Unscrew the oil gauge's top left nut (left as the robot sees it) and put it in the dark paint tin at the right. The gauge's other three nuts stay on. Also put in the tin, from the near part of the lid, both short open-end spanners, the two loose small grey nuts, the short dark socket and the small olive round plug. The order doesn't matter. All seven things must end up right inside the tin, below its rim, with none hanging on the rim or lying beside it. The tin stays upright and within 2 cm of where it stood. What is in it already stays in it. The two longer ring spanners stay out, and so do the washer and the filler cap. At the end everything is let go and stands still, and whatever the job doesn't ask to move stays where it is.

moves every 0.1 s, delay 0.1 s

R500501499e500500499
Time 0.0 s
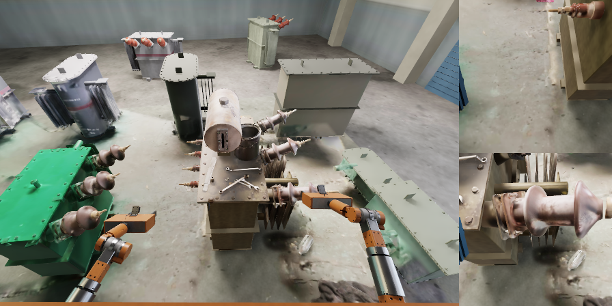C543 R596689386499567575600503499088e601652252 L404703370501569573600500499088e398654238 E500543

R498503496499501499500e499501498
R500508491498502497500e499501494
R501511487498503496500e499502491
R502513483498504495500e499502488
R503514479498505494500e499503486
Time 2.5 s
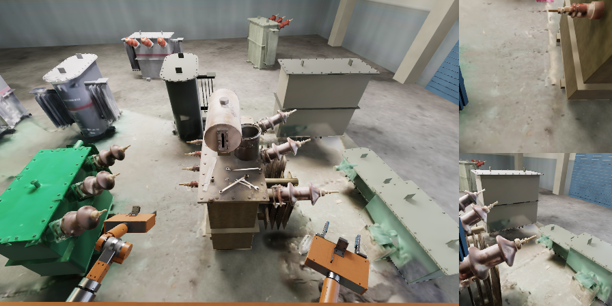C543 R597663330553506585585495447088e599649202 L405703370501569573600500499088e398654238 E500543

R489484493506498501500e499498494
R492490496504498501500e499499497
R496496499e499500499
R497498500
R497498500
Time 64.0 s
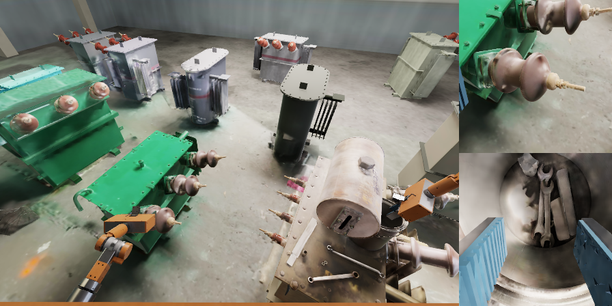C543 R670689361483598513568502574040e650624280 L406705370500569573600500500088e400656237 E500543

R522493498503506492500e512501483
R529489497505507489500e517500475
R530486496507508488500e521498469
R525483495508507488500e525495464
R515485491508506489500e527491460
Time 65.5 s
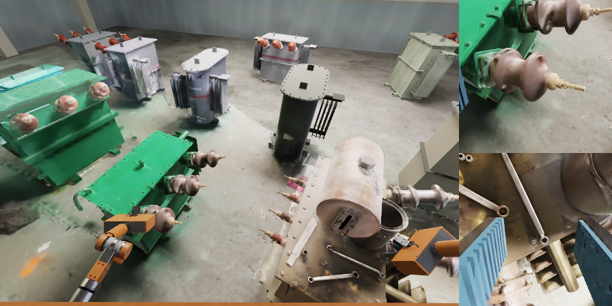C543 R644689318494595530582487556040e682598229 L406705370500569573600500500088e400656237 E500543

R473506452493502507500e506482489
R484503470495501503500e503490495
R495501489e501497499
hold
hold
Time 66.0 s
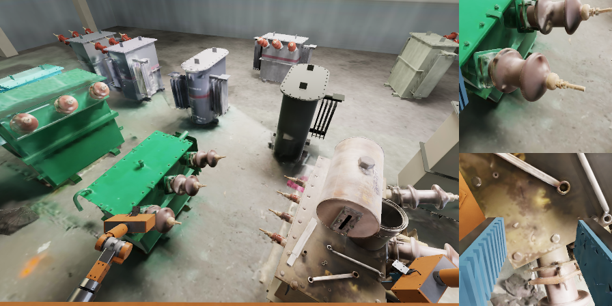C543 R634691300486597521584500554040e684591225 L406705370500569573600500500088e400656237 E500543

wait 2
R498504502500501501500e499504501
R494514507500505501500e494517505
R486526515500510501500e488534512
R476535522500513501500e481547519
R465541528501515501500e472556525
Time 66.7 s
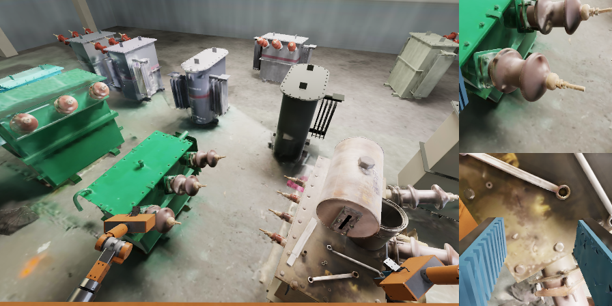C543 R631699305488597522590500544040e680600228 L406705370500569573600500500088e400656237 E500543

R456542533501516502500e464559530
R448541536502517502500e457559534
R444536538503517501500e452554536
R438529537503515502500e449548537
R440520536504513501500e451538535
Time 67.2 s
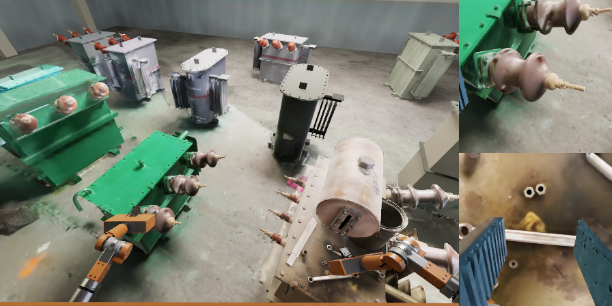C543 R607721323496596528599501514040e660629244 L406705370500569573600500500088e400656237 E500543

R446513531505511501500e455529530
R457506524504508501500e465520523
R473503513502504501500e478511514
R488501505e492504505
R497500501
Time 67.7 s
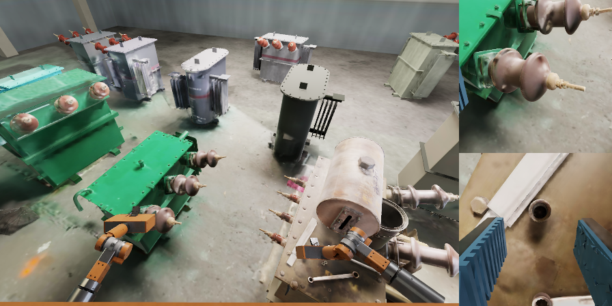C543 R586726335499594534600501498040e642641256 L406705370500569573600500500088e400656237 E500543

hold
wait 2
R500504502
R500507503
R499508504
R499510505
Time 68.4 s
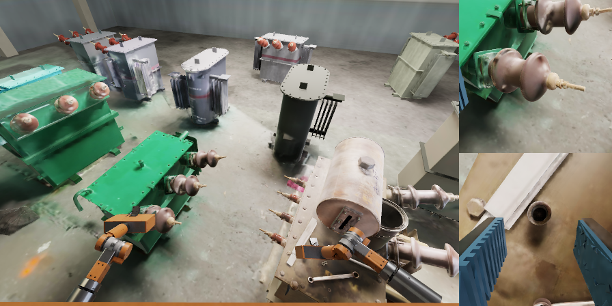C543 R587728336500594534600501497040e641642257 L406705370500569573600500500088e400656237 E500543

R499510505
R499510505
R500510504
R500510504
R500510503
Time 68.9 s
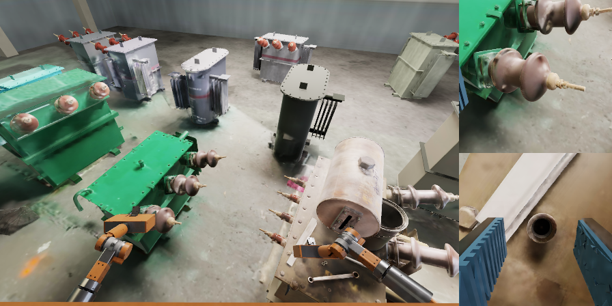C543 R586733339500594534600501497040e639643259 L406705370500569573600500500088e400656237 E500543

R500510503
R500506502
R499504502
R499505502
R500504501
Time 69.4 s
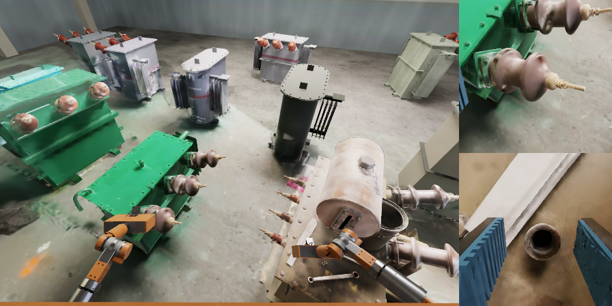C543 R586737340500594534600501497040e637643260 L406705370500569573600500500088e400656237 E500543

hold
R500500500500500500460
R500500500500500500460
R500500500500500500470
R500500500500500500482
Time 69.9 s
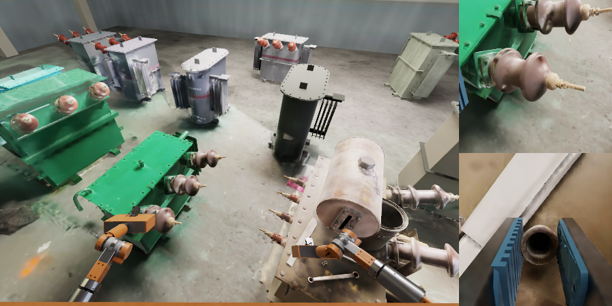C543 R587738340500594534600501497019e637644260 L406705370500569573600500500088e400656237 E500543

R500500500500500500482
R500500500500500500482
R500495500
R500490500
R500488500
R500487501
R500487501
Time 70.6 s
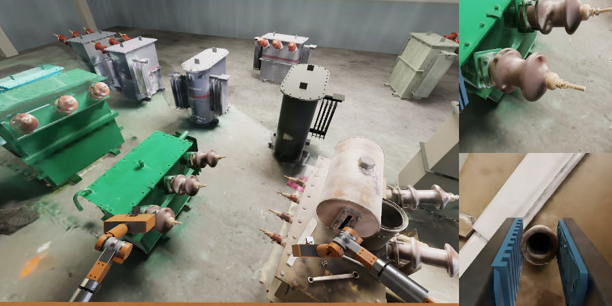C543 R586734340500594534600501498019e638643260 L406705370500569573600500500088e400656237 E500543

R500488501
R501494500
hold
hold
hold
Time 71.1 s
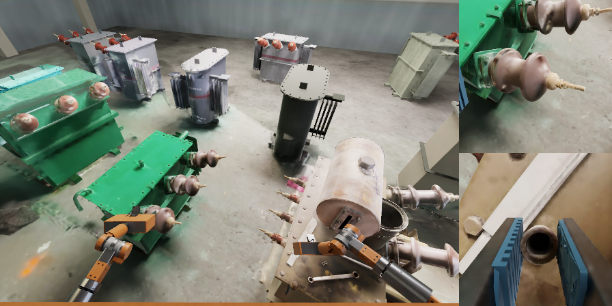C543 R586730340500594534600501498019e642641258 L406705370500569573600500500088e400656237 E500543

hold
R505499496499500500490e504499496
R521498484497498500490e517494485
R543495469495496501490e533486470
R560488458494494501490e546476457
R572477450494492500490e554464449
R576464448496489499490e556451445
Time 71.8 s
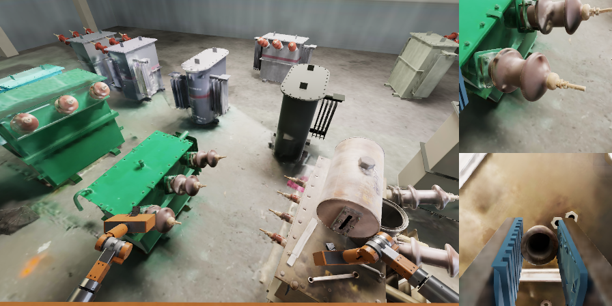C543 R605725326495596527600503506019e654633246 L406705370500569573600500500088e400656237 E500543

R574453449497485498490e555439447
R565443454498483497490e549430455
R553438459499481496490e542425463
R541440467499480496490e533427475
R526448474499482496490e523436484
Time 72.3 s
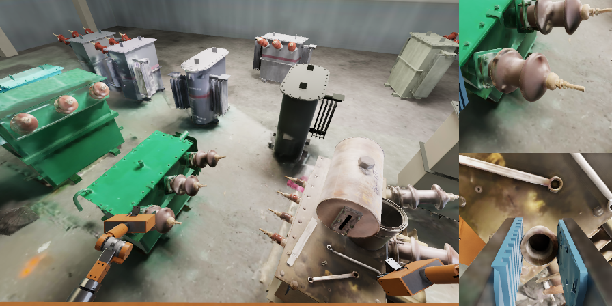C543 R636696302490597521593501537019e679602223 L406705370500569573600500500088e400656237 E500543

R515460482499485497490e515451492
R507477489499491498490e508470497
R503492496499497499490e503489499
R501498499
hold
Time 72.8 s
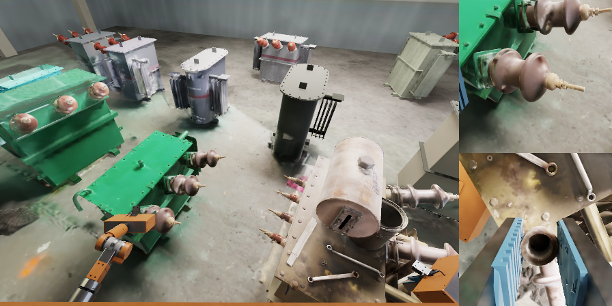C543 R642681296490598518584499553019e686582219 L406705370500569573600500500088e400656237 E500543

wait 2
R504501505501500499490e500502500
R513501518503500497490e498509503
R525501533505499495490e496519506
R536500546506499494490e493527510
R545499555506499493490e491534516
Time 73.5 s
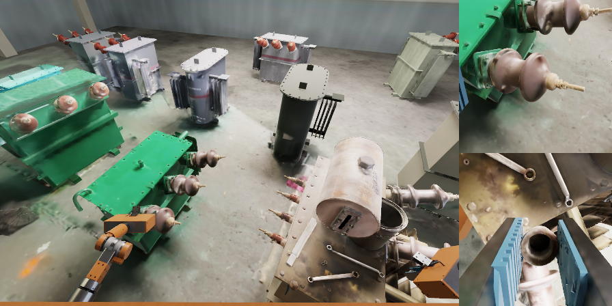C543 R650682306495597522583492554019e684588221 L406705370500569573600500500088e400656237 E500543

R550497559506499492490e488538522
R549496560505500493490e485541529
R545497557502500495490e482541537
R538498552e480538544
R528501546499498501490e478533546
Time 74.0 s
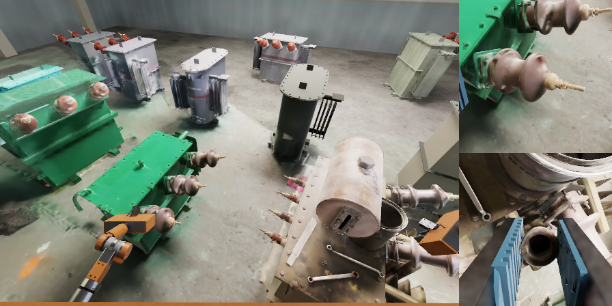C543 R677681335508596528580477555019e677607236 L406705370500569573600500500088e400656237 E500543

R516504540496496503490e476528551
R502506536496495506490e475522553
R491507532496494508490e475515550
R482506529495493509490e476509549
R476504525496492509490e479504544
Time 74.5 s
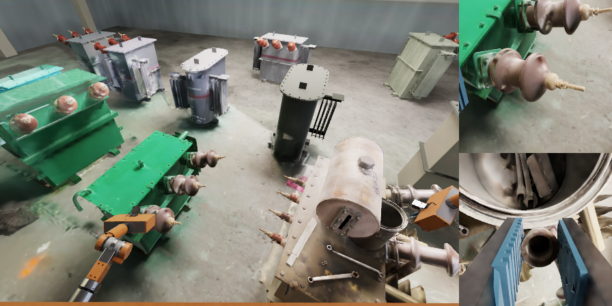C543 R681684353497598520576489564019e665619261 L406705370500569573600500500088e400656237 E500543

R475501520497492508490e482501535
R479500514498493507490e486500526
R487500510499496504490e492499516
R495500504e497499506
hold
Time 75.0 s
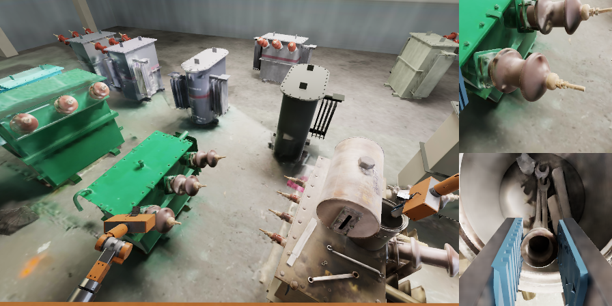C543 R672685361484598514568501573019e657620276 L406705370500569573600500500088e400656237 E500543

hold
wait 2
R500504500
R500507499
R500510498
R500512498
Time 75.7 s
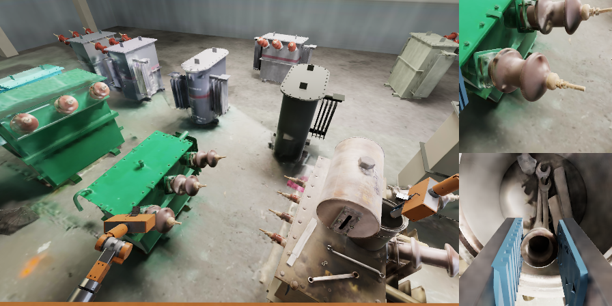C543 R672687360484598514568501573019e657621276 L406705370500569573600500500088e400656237 E500543

R499512499
R499512500
R499513500
R499513500
R499512500498501499490
